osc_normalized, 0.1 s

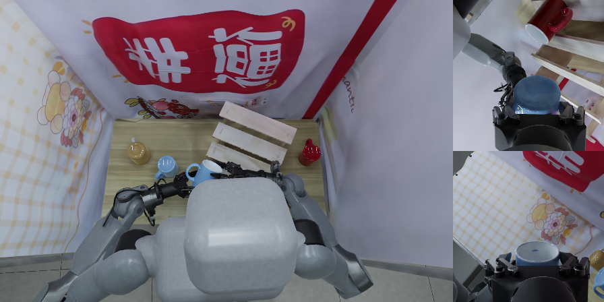R 274 19 312, 21 95 22, 64 3 -77, 89. L 247 37 282, 27 -95 -16, 73 31 -61, 78. Camera 23 -17 1331, 29 -2 -96, -6 -100 0

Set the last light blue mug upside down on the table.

[-0.002, -0.089, 0.010, -0.022, -0.019, -0.010, -1.00, -0.035, 0.061, -0.045, -0.030, 0.054, 0.033, -0.43]
